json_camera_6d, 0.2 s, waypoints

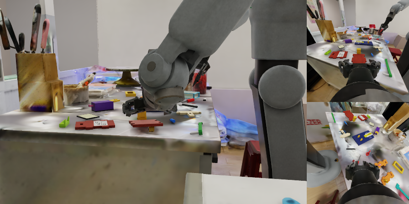R 173 -85 1320, -44 89 -13, -81 -33 48, 24. L -19 37 834, -15 31 94, 98 -4 17, 101. Camera 236, 0 -98 -18
{"right": {"position": [0.173, -0.085, 1.320], "rotation": [-0.389, -0.315, -0.866, -0.811, -0.329, 0.484], "gripper": 0.024}, "left": {"position": [-0.019, 0.037, 0.834], "rotation": [-0.088, -0.952, 0.295, 0.984, -0.037, 0.174], "gripper": 0.101}}

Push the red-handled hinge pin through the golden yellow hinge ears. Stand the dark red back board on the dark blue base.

{"right": {"position": [0.184, -0.077, 1.332], "rotation": [-0.503, -0.375, -0.779, -0.741, -0.277, 0.611], "gripper": 0.024}, "left": {"position": [-0.019, 0.037, 0.834], "rotation": [-0.087, -0.951, 0.295, 0.984, -0.036, 0.175], "gripper": 0.102}}
